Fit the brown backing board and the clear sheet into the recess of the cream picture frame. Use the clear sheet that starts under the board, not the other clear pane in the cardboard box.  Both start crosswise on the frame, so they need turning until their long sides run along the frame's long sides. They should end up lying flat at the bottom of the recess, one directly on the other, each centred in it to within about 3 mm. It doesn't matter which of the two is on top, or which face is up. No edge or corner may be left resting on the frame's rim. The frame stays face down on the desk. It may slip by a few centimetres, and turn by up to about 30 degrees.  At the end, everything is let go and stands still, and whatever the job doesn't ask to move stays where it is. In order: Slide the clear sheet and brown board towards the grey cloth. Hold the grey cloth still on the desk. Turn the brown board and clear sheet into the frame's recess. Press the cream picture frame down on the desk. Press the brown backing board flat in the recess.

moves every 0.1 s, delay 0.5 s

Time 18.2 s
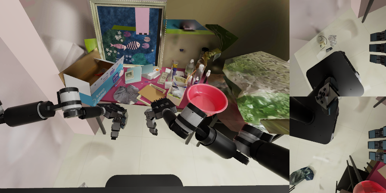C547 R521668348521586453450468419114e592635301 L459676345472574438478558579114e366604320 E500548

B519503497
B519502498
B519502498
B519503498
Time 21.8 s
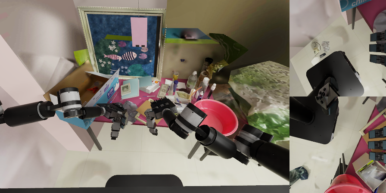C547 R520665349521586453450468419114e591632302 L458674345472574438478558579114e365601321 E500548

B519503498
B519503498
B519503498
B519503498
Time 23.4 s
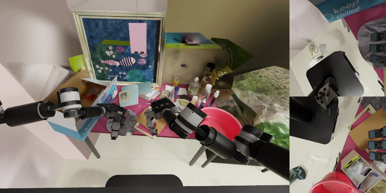C547 R520665347521586453450468419114e591632300 L458673344472574438478558579114e365601319 E500548

B519503497
B519503497
B519503498
B519502498
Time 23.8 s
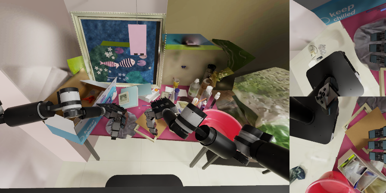C547 R525667349521586453450468419114e596634302 L463676345472574438478558579114e370603321 E500548

B519502498
B519502498
B519503497
B520503497
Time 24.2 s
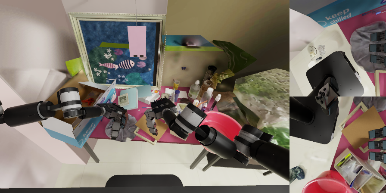C548 R516669352521586453450468420114e587636305 L454677349471574439479558579114e361604325 E500548

B520503498
B520503498
B519502498
B514502498
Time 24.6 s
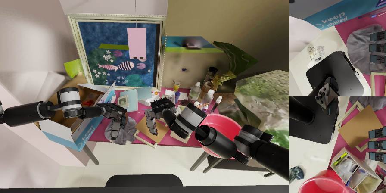C548 R521667346521586453451468419114e593634299 L459676342472574438478558579114e367603317 E500548

B509501498
hold
hold
hold
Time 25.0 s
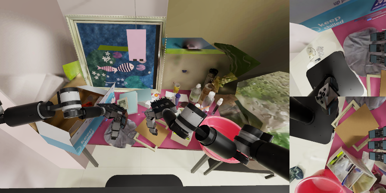C547 R521662347521586453450468420114e592629299 L459670344471574439479558579114e366597320 E500548

hold
hold
R500506501500500499500
R501512503501501498500
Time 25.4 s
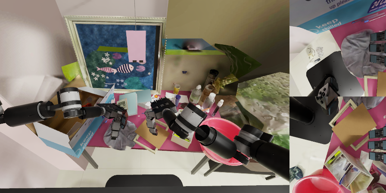C547 R514664349521586453451468419114e585631302 L452672345472574438478558579114e359600320 E500548

R502513504502501497500
R502513504502500497500
R502513504502500498500
R502514504502500498500
R502514504502500497500
R501510503
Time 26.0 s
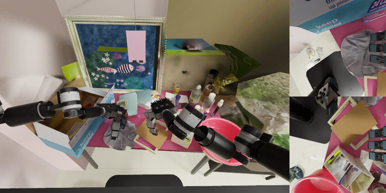C547 R515668350523586454449471419114e586631301 L452672345472574438478558579114e359600320 E500548

R501510504501500498500
R502512504501501497500
R502513504502501497500
R501513504502500498500
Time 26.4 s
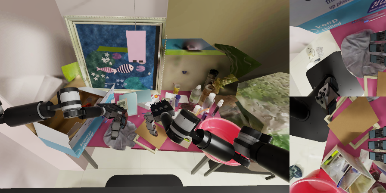C547 R515673352525586456448474419114e586632300 L452672345472574438478558579114e359600320 E500548

R502514504502500498500e497505490
R502513504502500497500e495505488
R501514503501500497500
R501510503
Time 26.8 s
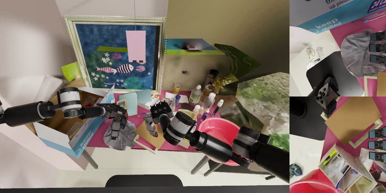C547 R516678354529586458446478419114e585633299 L452672345472574438478558579114e359600320 E500548

R500510501
R500513500
R500514500e497505489
R500513500e496505488
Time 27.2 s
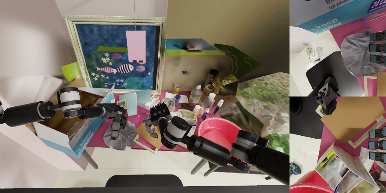C547 R517684356532586460445482418114e584634296 L452672345472574438478558579114e359600320 E500548

R499512499
R498508497
R497504495
R496502493
